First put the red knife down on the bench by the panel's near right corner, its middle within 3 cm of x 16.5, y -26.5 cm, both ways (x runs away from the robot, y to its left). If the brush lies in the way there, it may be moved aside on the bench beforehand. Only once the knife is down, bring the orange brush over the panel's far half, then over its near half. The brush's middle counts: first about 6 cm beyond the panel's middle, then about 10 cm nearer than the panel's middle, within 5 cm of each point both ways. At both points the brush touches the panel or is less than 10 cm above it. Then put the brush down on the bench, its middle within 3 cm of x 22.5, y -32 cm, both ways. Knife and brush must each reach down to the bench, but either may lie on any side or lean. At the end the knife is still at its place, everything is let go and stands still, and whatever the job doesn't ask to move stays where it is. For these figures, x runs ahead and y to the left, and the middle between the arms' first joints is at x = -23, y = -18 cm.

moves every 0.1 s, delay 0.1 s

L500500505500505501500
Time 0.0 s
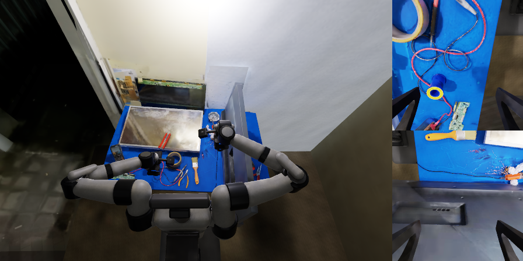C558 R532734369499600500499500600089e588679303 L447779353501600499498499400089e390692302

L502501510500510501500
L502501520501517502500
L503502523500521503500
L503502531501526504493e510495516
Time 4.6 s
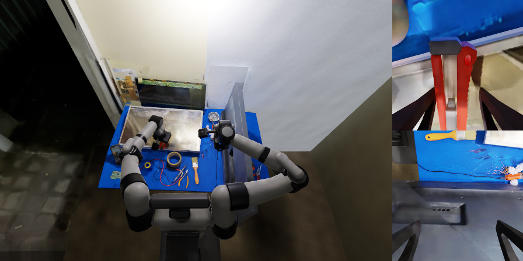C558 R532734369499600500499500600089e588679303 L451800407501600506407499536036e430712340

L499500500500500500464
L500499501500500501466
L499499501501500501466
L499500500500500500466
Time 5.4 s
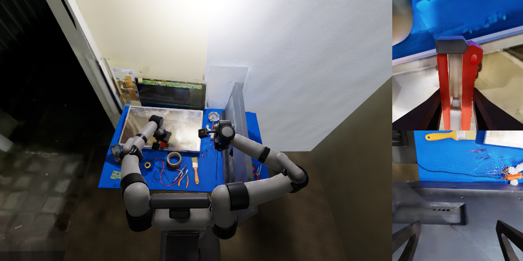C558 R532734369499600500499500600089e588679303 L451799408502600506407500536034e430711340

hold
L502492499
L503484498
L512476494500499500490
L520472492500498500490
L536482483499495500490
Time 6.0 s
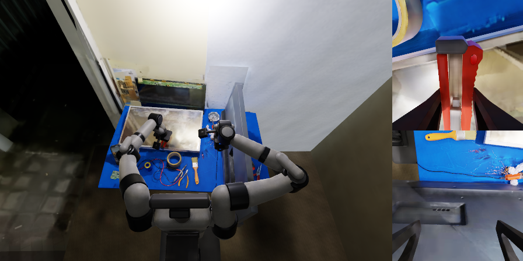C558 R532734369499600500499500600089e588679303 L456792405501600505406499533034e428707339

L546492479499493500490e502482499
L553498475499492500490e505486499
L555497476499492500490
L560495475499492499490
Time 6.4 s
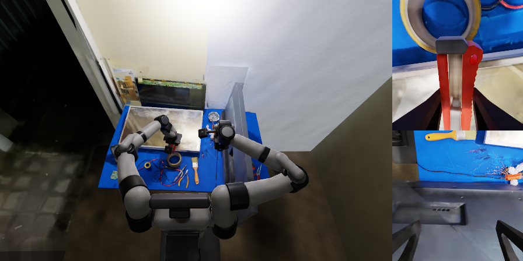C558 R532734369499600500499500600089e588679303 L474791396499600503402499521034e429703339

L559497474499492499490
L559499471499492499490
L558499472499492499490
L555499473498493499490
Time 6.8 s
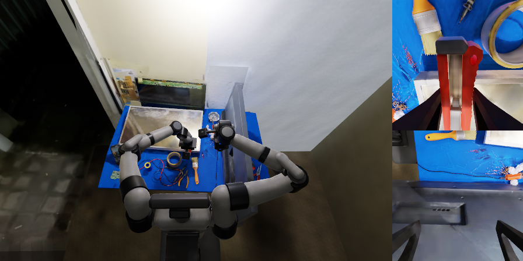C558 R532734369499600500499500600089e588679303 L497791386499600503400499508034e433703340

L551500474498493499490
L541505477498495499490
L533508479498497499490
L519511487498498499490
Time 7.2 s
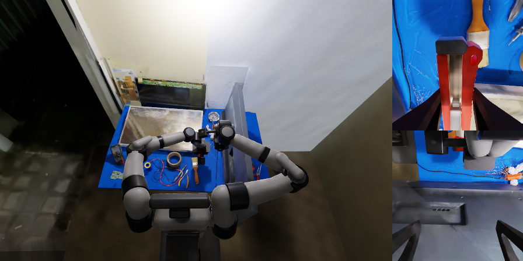C558 R532734369499600500499500600089e588679303 L513792379500600502400500500034e439706341

L510512492
L504508496
L501504499
hold
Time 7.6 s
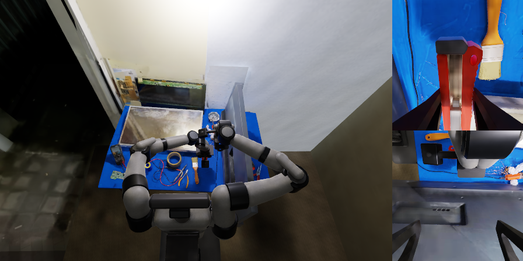C558 R532734369499600500499500600089e588679303 L516794376501600500400501500034e441708342

hold
L498507495500496500490
L496513489500493500490
L496525488499496500490
L500532493
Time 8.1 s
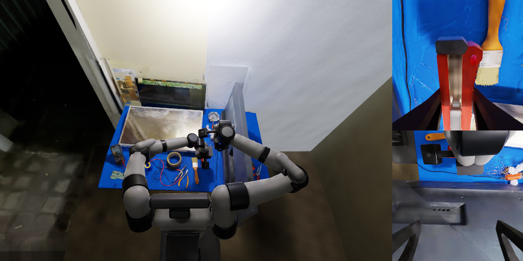C558 R532734369499600500499500600089e588679303 L515799374500600500400500494034e441711341

L501532498
L501530498
L503521497
L502515496
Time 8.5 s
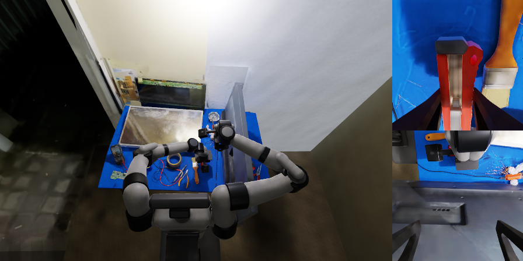C558 R532734369499600500499500600089e588679303 L514811374500600500400500493034e443717340

L502507497
L502503499
L501501499500501500516
L501500499500501500516
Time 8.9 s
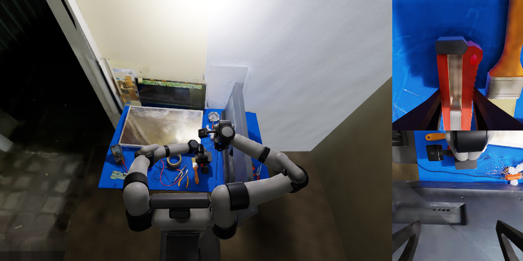C558 R532734369499600500499500600089e588679303 L515812374500600500400500493034e444718340

L501500499500501500515
L501500498
hold
hold
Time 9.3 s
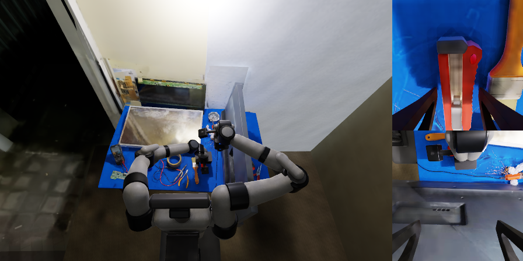C558 R532734369499600500499500600089e588679303 L515812374500600500400500494048e443718340

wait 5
L500495500
L500490500
L500484500
L498481500
L495473497501498500500
L493466493
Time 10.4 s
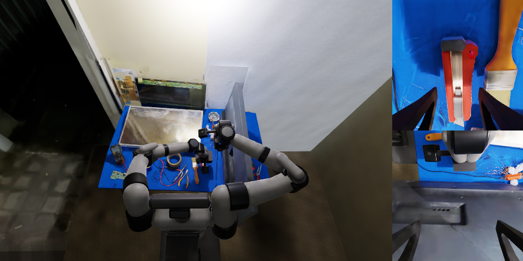C558 R532734369499600500499500600089e588679303 L515807373500600501400500495048e441714340

L484472476506497501500
L474484460510496502500
L472493455508497501500
L476493468508496501500
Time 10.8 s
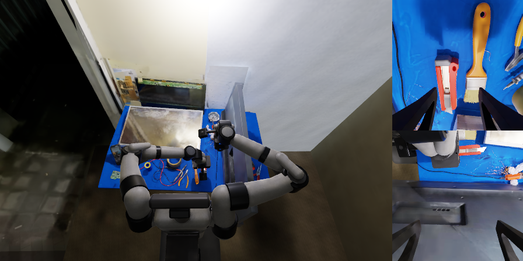C558 R532734369499600500499500600089e588679303 L509798359499600509400500493048e431706338

L484492483507497500500
L489495486504498500500
L494497496503498500500
L497498500
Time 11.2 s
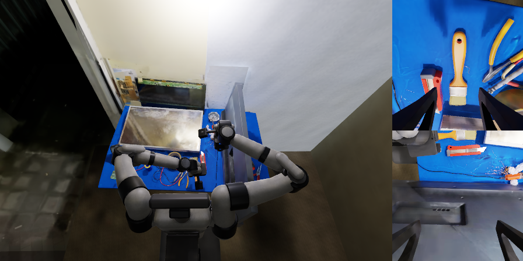C558 R532734369499600500499500600089e588679303 L504796351498599517401500489048e425703335

L499498502
hold
hold
L499507500
L500516500
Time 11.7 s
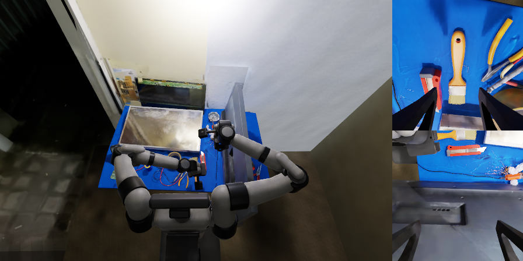C558 R532734369499600500499500600089e588679303 L503796351498598518401500489048e425703335

L501527498499501500500
L501533499
L501531499
L502527497
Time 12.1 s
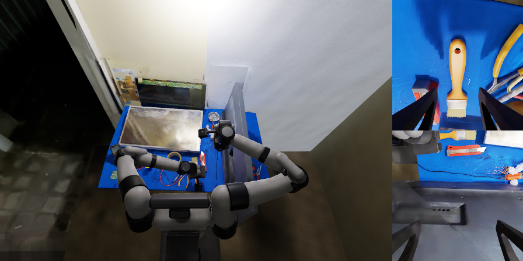C558 R532734369499600500499500600089e588679303 L503807351498598518401500489048e427709336

L502519498500501500500
L502514499
L501508500500501500492
L501504500500500500492
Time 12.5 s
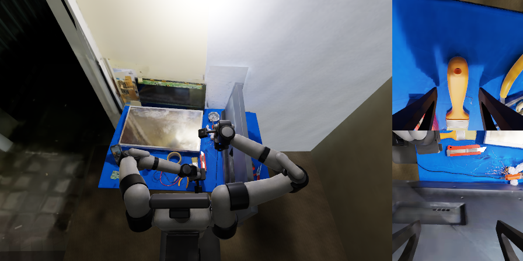C558 R532734369499600500499500600089e588679303 L504813351499598518400500490046e428713336

L500502500500500500495
hold
hold
hold
L500501500500500500460
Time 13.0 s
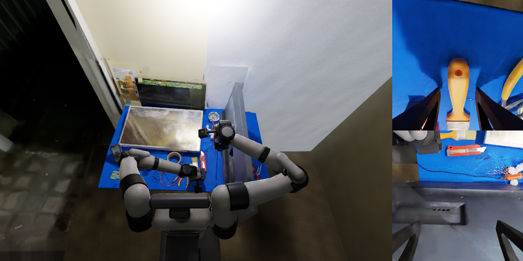C558 R532734369499600500499500600089e588679303 L504813351499598518400500491041e428713336

L500501500500500500460
L500500500500500500474
L500500500500500500475
L500500500500500500475
L500500500500500500475
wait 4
L500494500
L500489500
L499482500
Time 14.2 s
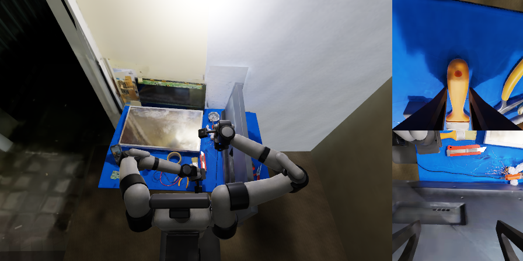C558 R532734369499600500499500600089e588679303 L504812351499598518400501491025e428712336

L499478500
L500469501
L500462502
L496453508
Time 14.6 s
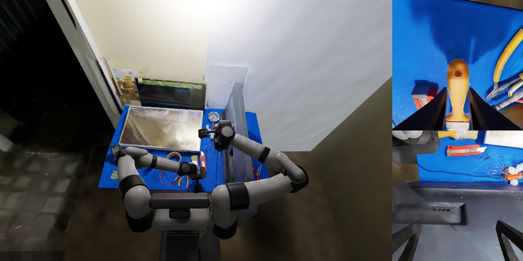C558 R532734369499600500499500600089e588679303 L504802350499598518400501491025e425706335

L490449515501499501490
L477465536503497501490
L468484550504496501490
L461497557505495501490
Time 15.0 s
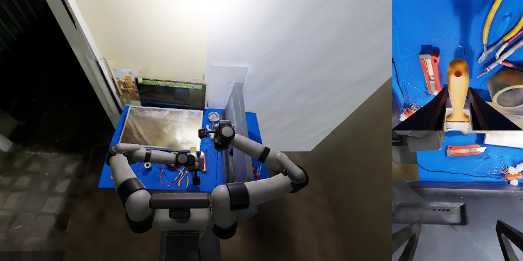C558 R532734369499600500499500600089e588679303 L498788362498598521400500490025e420696333

L461497559505495501490
L464495558505496500490
L464495560506496501490
L464497558506496501490
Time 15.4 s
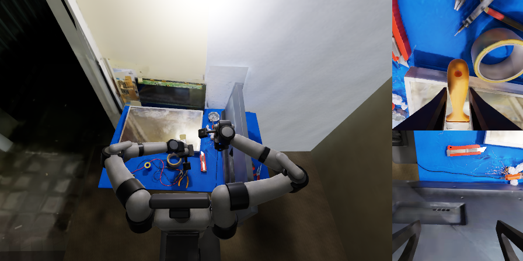C558 R532734369499600500499500600089e588679303 L482788385496596527401500485025e417695332

L466497557505496501490
L466499556505497501490
L469499556505497500490
L470501554505497500490
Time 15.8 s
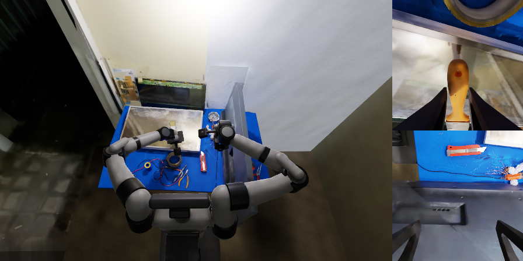C558 R532734369499600500499500600089e588679303 L467788409492594535402500479025e420697334

L470502554505497500490
L473504549504498500490
L477504545503498500490
L485504536502498500490
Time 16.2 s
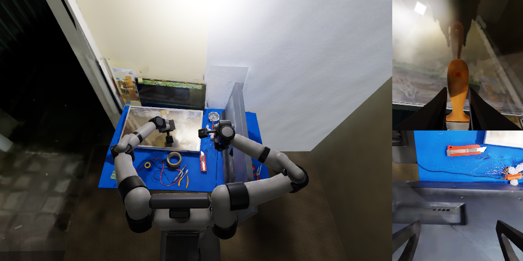C558 R532734369499600500499500600089e588679303 L452789431489591540403500475025e429702339

L491504529502499500490
L498504519
L501504511501500499490
L505503504
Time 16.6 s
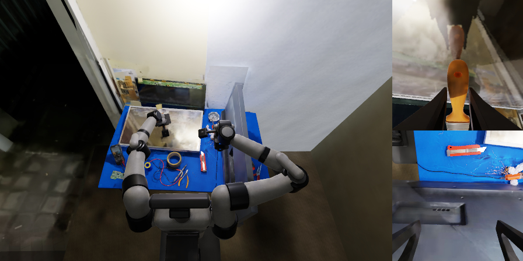C558 R532734369499600500499500600089e588679303 L448789440488589543404500474025e440705343

L503501500
hold
hold
L500498501
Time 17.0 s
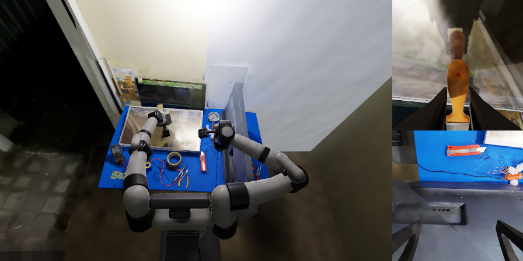C558 R532734369499600500499500600089e588679303 L448790440488590543403500474025e442706344

L500498501
hold
hold
L501498501
hold
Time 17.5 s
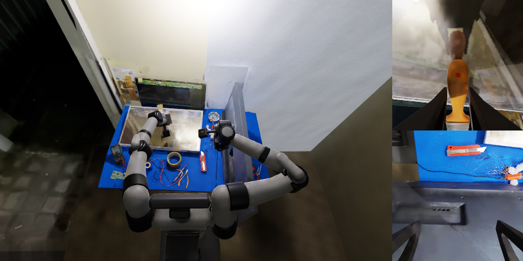C558 R532734369499600500499500600089e588679303 L449790440489590543403500474025e440706343

hold
L499500492498501500490
L499501484497502499490
L494499476496503499490
L492496470496504499490
L490497461494504500490
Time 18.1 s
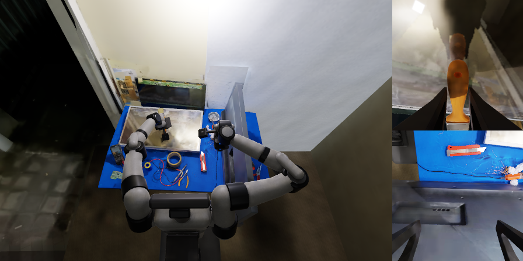C558 R532734369499600500499500600089e588679303 L449791430494593537402502479025e433701340

L488500455493505500490
L488501454493505500490
L489500455493505500490
L491500462494504500490
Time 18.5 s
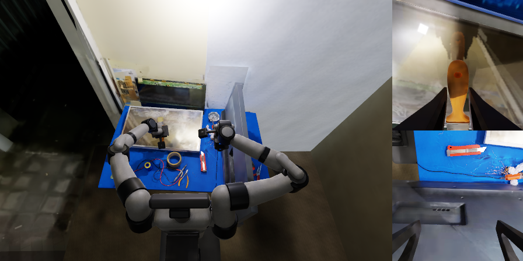C558 R532734369499600500499500600089e588679303 L447792413497596529401501485025e421696334

L493500468494504500490
L496501477496503500490
L498501483497502500490
L499501491
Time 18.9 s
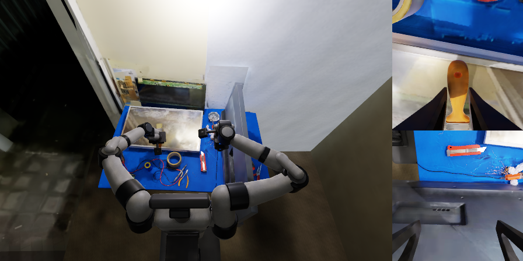C558 R532734369499600500499500600089e588679303 L445792402498598522401500490025e416692330

L500500496
L500501497
L501501497
L501501497
L501501497
L500501498
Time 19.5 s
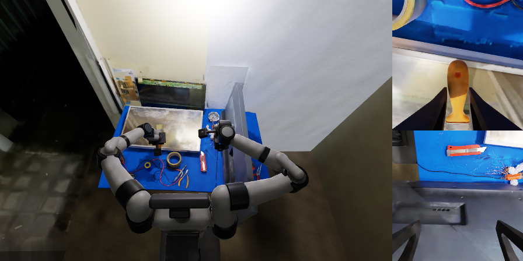C558 R532734369499600500499500600089e588679303 L445792401498598522400501490025e415691330

hold
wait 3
L508500498
L515500497
L526499495500499500490
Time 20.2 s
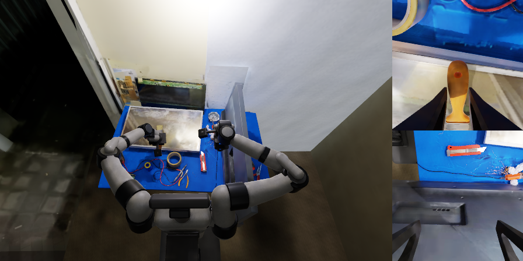C558 R532734369499600500499500600089e588679303 L446792400498598521400500490025e415691330

L533498495500498500490
L545497493500498499490
L550498492
L557498490500498500490
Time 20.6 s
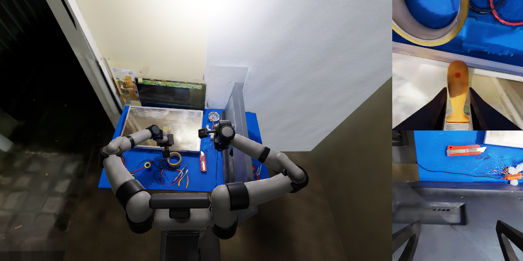C558 R532734369499600500499500600089e588679303 L462791397498598520401500487025e419692332

L562498488499497500490
L566498487
L567498486499498499490
L568497487500497499490
